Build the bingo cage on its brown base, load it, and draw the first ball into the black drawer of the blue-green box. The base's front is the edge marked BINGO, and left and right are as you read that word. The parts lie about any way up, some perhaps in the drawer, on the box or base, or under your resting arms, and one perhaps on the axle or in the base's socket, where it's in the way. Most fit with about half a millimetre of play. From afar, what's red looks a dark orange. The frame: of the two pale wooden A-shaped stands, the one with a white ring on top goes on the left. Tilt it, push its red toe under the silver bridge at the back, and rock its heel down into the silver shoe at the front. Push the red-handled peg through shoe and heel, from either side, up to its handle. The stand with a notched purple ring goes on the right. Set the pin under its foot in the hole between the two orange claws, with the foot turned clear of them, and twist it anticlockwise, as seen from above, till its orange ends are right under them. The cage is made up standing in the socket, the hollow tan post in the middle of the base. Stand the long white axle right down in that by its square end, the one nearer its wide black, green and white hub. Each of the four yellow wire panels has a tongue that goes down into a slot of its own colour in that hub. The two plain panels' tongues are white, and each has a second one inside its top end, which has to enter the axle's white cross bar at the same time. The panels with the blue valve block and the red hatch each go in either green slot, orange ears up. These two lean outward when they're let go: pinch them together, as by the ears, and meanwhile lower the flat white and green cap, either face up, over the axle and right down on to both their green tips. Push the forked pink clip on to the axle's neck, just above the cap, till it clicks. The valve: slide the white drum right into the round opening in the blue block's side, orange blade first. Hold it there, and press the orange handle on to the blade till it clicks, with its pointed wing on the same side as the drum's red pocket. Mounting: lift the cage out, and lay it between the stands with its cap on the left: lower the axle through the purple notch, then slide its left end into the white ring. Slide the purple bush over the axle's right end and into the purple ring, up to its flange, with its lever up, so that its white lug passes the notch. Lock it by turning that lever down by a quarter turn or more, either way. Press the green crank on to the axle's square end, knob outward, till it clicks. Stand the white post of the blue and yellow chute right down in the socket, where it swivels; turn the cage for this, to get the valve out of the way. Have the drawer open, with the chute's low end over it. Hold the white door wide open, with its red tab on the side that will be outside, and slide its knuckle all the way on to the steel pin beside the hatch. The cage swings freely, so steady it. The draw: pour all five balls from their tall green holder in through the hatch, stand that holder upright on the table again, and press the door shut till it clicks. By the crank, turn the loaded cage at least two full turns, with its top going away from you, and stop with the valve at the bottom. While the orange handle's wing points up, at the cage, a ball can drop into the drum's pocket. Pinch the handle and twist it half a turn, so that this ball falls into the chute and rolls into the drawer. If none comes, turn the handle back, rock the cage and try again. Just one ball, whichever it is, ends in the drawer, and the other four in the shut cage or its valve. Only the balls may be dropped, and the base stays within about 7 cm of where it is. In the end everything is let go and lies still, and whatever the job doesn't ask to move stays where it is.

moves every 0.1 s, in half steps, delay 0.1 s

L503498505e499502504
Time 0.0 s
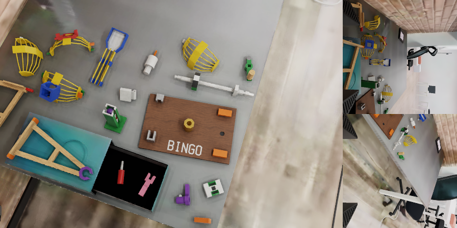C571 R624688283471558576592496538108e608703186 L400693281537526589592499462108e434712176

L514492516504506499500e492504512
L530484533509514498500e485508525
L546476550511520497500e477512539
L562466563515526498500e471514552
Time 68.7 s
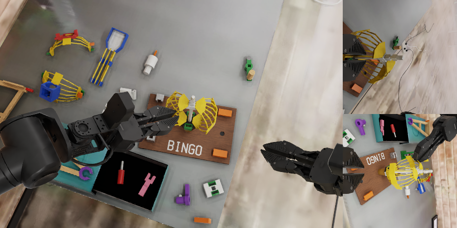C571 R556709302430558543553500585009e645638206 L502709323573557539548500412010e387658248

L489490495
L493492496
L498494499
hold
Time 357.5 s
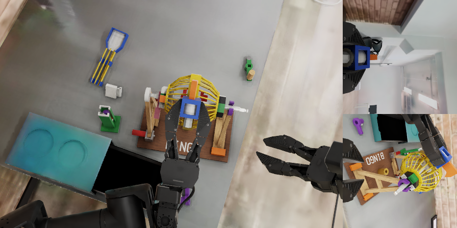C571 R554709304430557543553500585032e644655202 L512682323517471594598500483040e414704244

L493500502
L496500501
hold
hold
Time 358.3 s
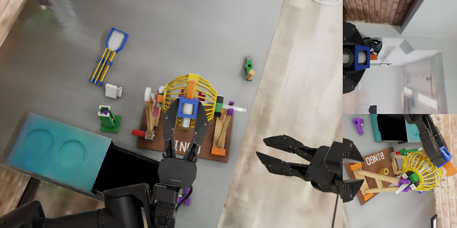C571 R554709304430557543553500585032e644655202 L510682324517471594598500483040e414704244

hold
hold
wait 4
R500504500e501498504
R497512503500496500500e504490516
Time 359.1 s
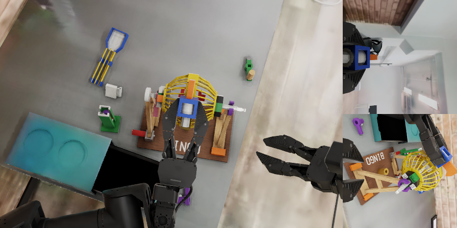C571 R554709303430557543553500585032e644654203 L510682324517471594598500483040e413704244

R495526511498492501500e507480535
R489540511495488503500e507474556
R481554507495484505500e506474570
R469566500494478507500e501484585
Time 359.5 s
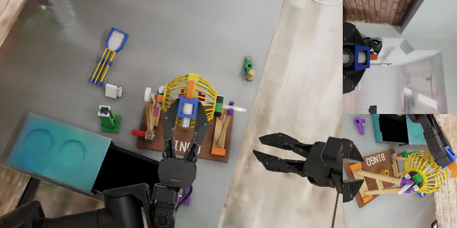C571 R553714306426556538547502588032e645651211 L510682324517471594598500483040e413704244

R457580490493476509500e494500596
R442584478494474513500e485518600
R430586460493472519500e477538598
R422586445492472523500e469556589
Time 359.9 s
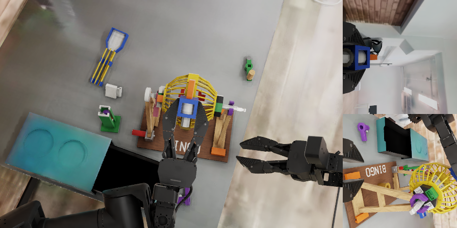C571 R544725305418551526533506594032e644650226 L510682324517471594598500483040e413704244

R419580432492472523500e463570575
R419566424493476525500e462576556
R428552422493480525500e460576539
R439542427492484521500e464568525
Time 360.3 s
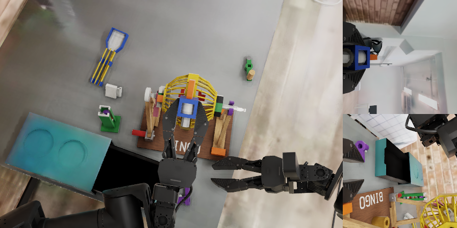C571 R528739294407536507513513598032e637663242 L510682324517471594598500483040e413704244

R453528444495490517500e471554515
R473514463497494512500e481534507
R488508482e493514502
R497502497
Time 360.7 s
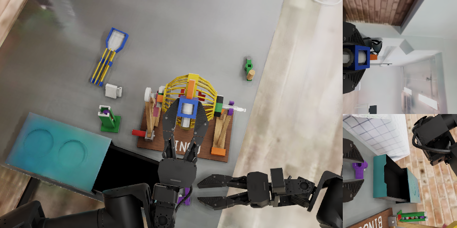C571 R519745282403524498502518598032e632674246 L510682324517471594598500483040e413704244

hold
hold
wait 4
R492502500501498498538
R485502500501498498538
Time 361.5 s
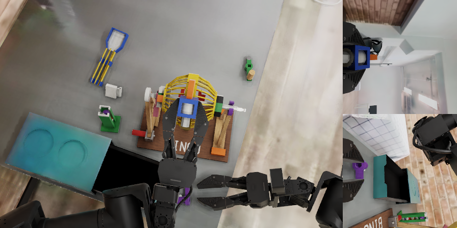C571 R518745281403524497502518598036e631674246 L510682324517471594598500483040e413704244

R487500501500500500529
R489500501500500500512
R487502501
R487502501
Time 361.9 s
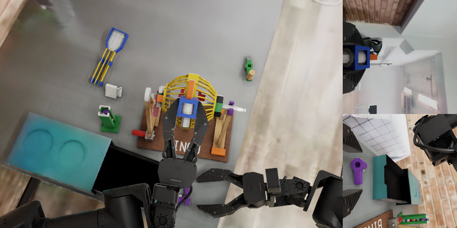C571 R516746281403524497502519598069e631675247 L510682324517471594598500483040e413704244

R487502501
R489502501
R492502500501498498500
R494502500
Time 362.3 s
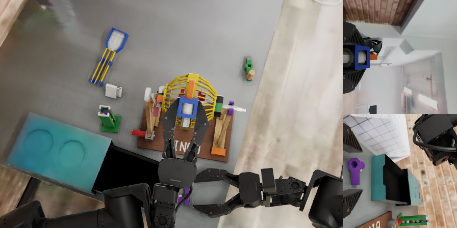C571 R514746281403525497501519598070e629676248 L510682324517471594598500483040e413704244

R491500502
R491500502
R493500502
R496500501
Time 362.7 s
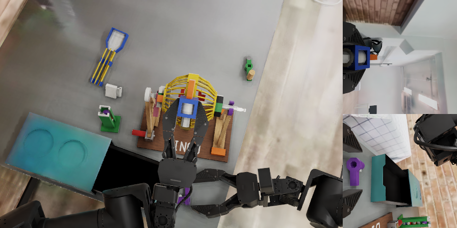C571 R512747281403525496501519598070e629676248 L510682324517471594598500483040e413704244

R496502501
R495502503
R494502500
R495502503
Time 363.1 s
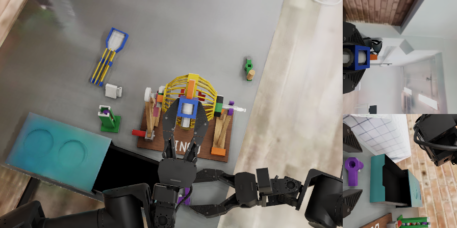C571 R511747281403525496501518598070e628676249 L510682324517471594598500483040e413704244

R496502501
R496502501
R496502501
R496502501
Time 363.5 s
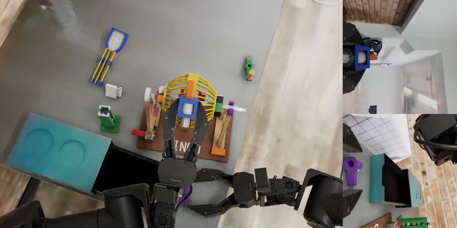C571 R510747281403525496501518598070e628677249 L510682324517471594598500483040e413704244

R496502501
R496502501
hold
hold
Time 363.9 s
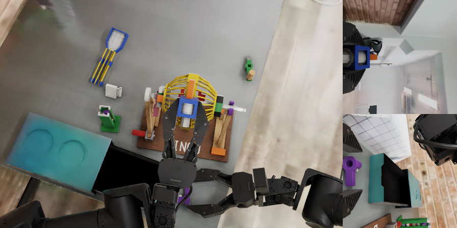C571 R509747281403525496501518598070e628677250 L510682324517471594598500483040e413704244

hold
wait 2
R500502500500500500460
R500502500500500500460
R500500500500500500460
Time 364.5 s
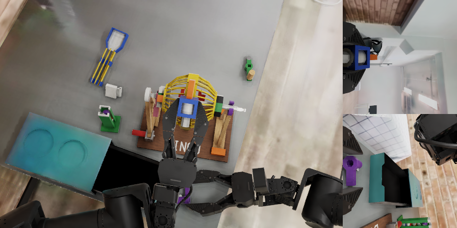C571 R509747281403525496501518598059e627677250 L510682324517471594598500483040e413704244

R500498500500500500460
R500498500500500500460
R500500500500500500460
hold
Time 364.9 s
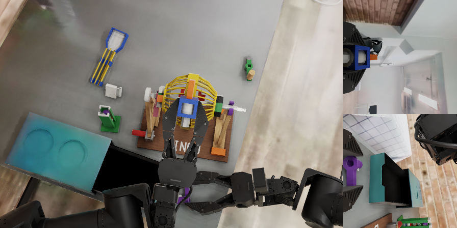C571 R509748281403525496501518598055e628677250 L510682324517471594598500483040e413704244

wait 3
R500486500e507492498
R500462500e516478494
R501454502e519472493
R501470504e512484495
R501490502
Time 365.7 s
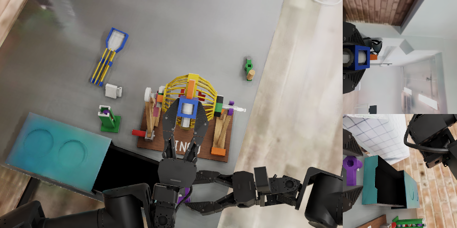C571 R509742281403525496501518598055e630674249 L510682324517471594598500483040e413704244

hold
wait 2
R504498507502502501490e502498499
R515494523511504497490e505492497
R530488543524506494490e512482495
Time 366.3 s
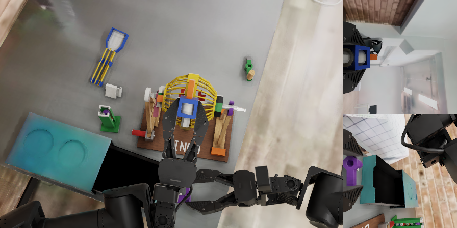C571 R510741282403526497501517599055e631673248 L510682324517471594598500483040e413704244

R543478562537508494490e517472490
R557468574546510492490e520466487
R568456579552512491490e524460480
R576438579558512491490e528456474
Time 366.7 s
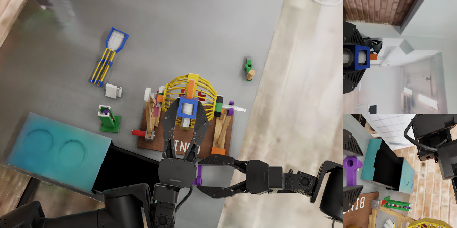C571 R519736294405529511508488599055e634668246 L510682324517471594598500483040e413704244

R578428571562510492490e527454470
R579418559562508492490e526456466
R580414541560504494490e526458459
R578412526557502495490e522462456
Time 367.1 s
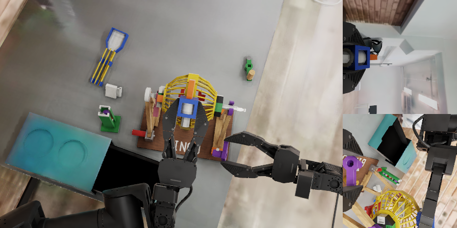C571 R535721307408525529511446583055e639659239 L510682324517471594598500483040e413704244

R574420510553500496490e518466455
R568426494549498495490e517470455
R562438484543498495490e515476454
R553448479536496497490e512482458
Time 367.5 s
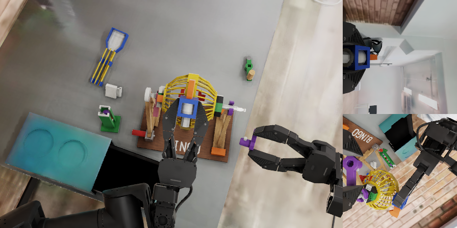C571 R549705307408516536508419557055e643652230 L510682324517471594598500483040e413704244

R546460477528494497490e508486465
R539472480522496496490e507490469
R529480483516498496490e503494474
R515488490509498498490e502498484
